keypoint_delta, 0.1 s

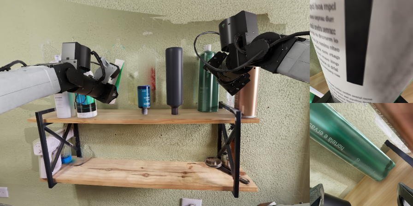R 231 -6 495, 25 16 96, 65 71 -29, 80. L -174 44 547, 21 24 95, 87 39 -29, 44. Camera 444, 0 16 99, 100 2 0

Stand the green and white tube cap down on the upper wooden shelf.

R500500500503503499497496501 L490507535505481500526509495
